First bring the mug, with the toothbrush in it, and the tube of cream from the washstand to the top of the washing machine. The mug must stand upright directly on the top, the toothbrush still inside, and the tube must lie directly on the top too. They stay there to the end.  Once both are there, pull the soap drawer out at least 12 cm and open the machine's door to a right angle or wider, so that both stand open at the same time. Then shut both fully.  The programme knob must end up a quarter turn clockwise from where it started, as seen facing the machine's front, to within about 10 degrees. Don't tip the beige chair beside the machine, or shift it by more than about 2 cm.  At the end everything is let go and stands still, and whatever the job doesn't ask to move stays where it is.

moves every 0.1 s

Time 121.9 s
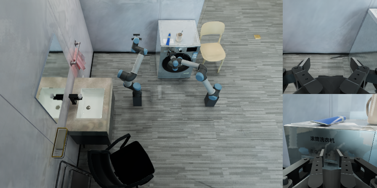C559 R606999816478511597598499522030 L486999827500564576600500500085

R502499495500500500540
R502502497499500499540
R501499496500500500537
R500499498500500500526
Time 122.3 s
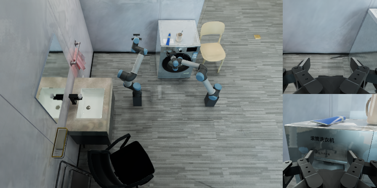C559 R607999815479512597598499522076 L486999827500564576600500500085

R501499498500500500515
R500498498
R500498498
R500498499
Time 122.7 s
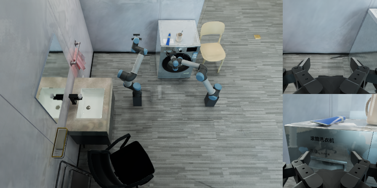C559 R607999815479512597598499522085 L486999827500564576600500500085

hold
hold
R502489489
R504478478
R506469470
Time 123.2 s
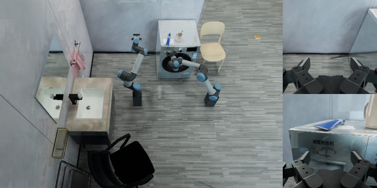C559 R607999810479512597598499522085 L486999827500564576600500500085

R507469471
R505480482
R502492492
hold
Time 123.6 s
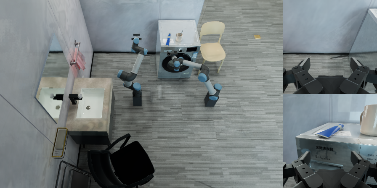C559 R609999804479512597598499522085 L486999827500564576600500500085

hold
R507504502501502500500
R527511507503505501500
R555521513506509502500
R578528514507512502500
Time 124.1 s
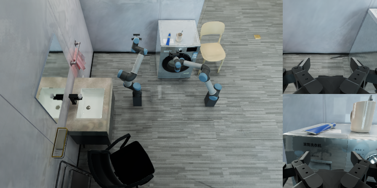C559 R621999806485507599599499515085 L486999827500564576600500500085

R588530511507513502500
R582527505506512501500
R559519502504509501500
R529508500502505500500
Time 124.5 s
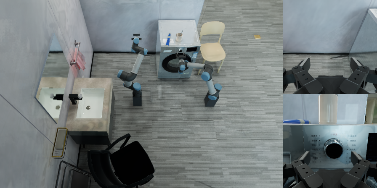C559 R646999808499501600600500501085 L486999827500564576600500500085

R509501500
hold
hold
hold
hold
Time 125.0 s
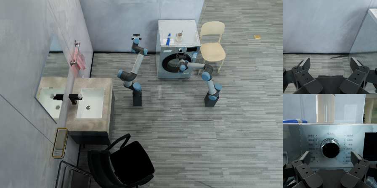C559 R647999807499500600600500501085 L486999827500564576600500500085

R500500504500500500471
R500500506500500500471
R500500508500500500472
R499500507500500500486
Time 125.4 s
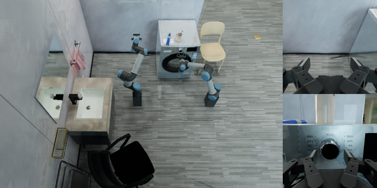C559 R648999809499500600600500501056 L486999827500564576600500500085

R499501507
R498502507
R498502507
R498502506
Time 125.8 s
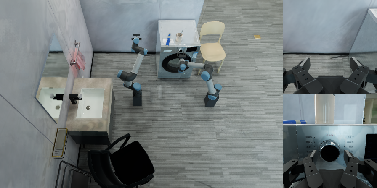C559 R648999811500500600600500500056 L486999827500564576600500500085

R498502505
R498502505
R498502505
R498502505
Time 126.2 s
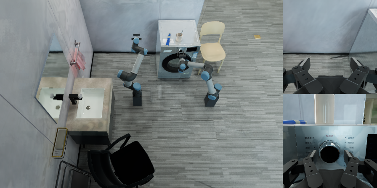C559 R648999812500500600600500500056 L486999827500564576600500500085

R498502504
R498502504
R498502504
R498502505
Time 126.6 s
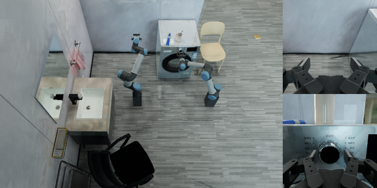C559 R648999813500500600600500500056 L486999827500564576600500500085

R498502504
R498502504
R498502504
R498502505
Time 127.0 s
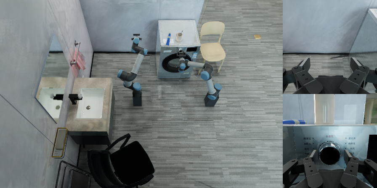C559 R648999814500500600600500500056 L486999827500564576600500500085

R498502504
R498502503
R498502502
R498502502
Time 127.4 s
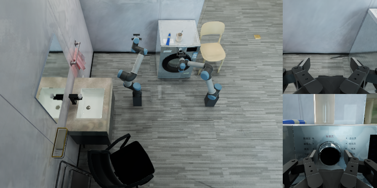C559 R648999815499500600600500501056 L486999827500564576600500500085

R499502501
hold
hold
hold
R500500500500500500489
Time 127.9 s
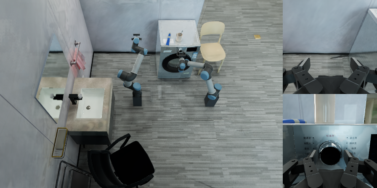C559 R648999815499500600600500501056 L486999827500564576600500500085

R500500500500500500489
R500500500500500500490
hold
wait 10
R500500500500500513500
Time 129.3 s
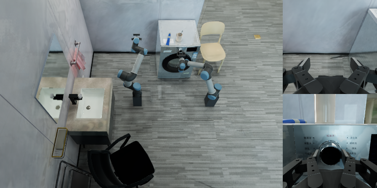C559 R647999815499500600600501501046 L486999827500564576600500500085

R500500500499500525500
R500500500498500544500
R500500500498500553500
R500500500498500560500
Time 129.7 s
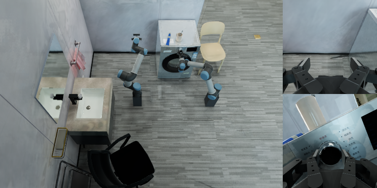C559 R647999815499500600585553501046 L486999827500564576600500500085

R500500500498500559500
R500500500498500559500
R500500500498500559500
R500500500498500550500
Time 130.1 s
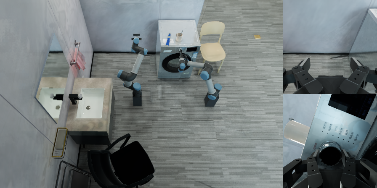C559 R647999815499500600527596500046 L486999827500564576600500500085

R500500500498500541500
R500500500499500522500
R500500500500500510500
hold
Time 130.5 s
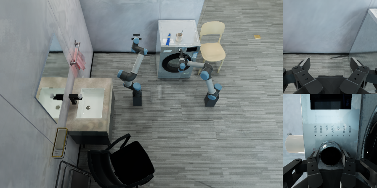C559 R647999815499500600500600500046 L486999827500564576600500500085

hold
hold
hold
R500500500500500500539
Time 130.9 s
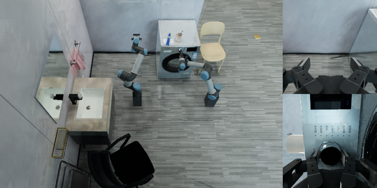C559 R647999815499500600500600500046 L486999827500564576600500500085

R500500500500500500539
R500500500500500500539
R500500500500500500527
R500500500500500500516
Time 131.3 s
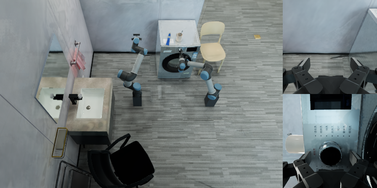C559 R647999815499500600500600500083 L486999827500564576600500500085

hold
hold
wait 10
R500484484
R500469469
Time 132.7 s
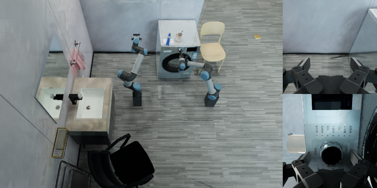C559 R647999813500500600500600500085 L486999827500564576600500500085

R500471473
R501486488
R501497499
R501498499
R501497500
R501497499
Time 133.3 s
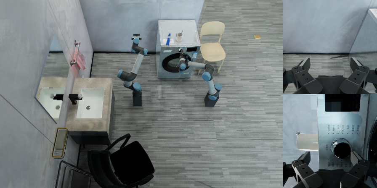C559 R647999808500500600500600500085 L486999827500564576600500500085

R500498499
hold
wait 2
R501499495499498496500
R503499480497495487500
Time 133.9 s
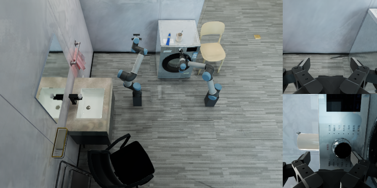C559 R647999807498501600503600499085 L486999827500564576600500500085

R509501459494490474500
R516508439492486462500
R525517427491483455500
R533527424492481454500
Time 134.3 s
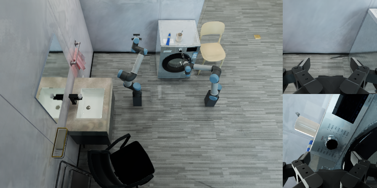C559 R653999785485516598548588493085 L486999827500564576600500500085

R538534429493481458500
R536535442495484465500
R525527461497489477500
R511514482498495489500
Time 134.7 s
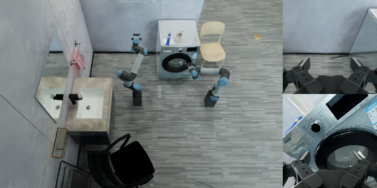C559 R664999766476530592578562500085 L486999827500564576600500500085

R503505495499498497500
R500502500
hold
hold
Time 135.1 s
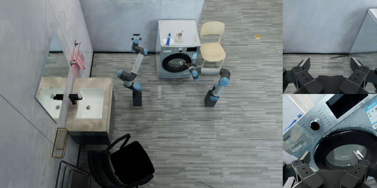C559 R664999765476531592579561500085 L486999827500564576600500500085

hold
hold
hold
hold
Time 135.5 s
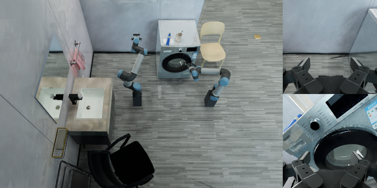C559 R664999765476531592579561500085 L486999827500564576600500500085

hold
hold
hold
hold
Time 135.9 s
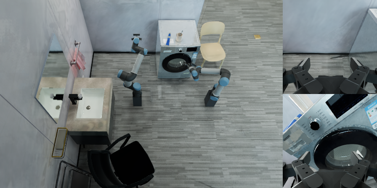C559 R665999765476531592579561500085 L486999827500564576600500500085

hold
hold
hold
hold
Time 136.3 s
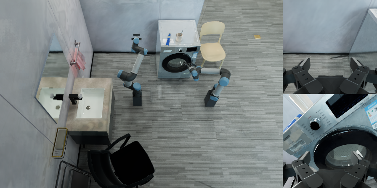C559 R665999765476531592579561500085 L486999827500564576600500500085

done
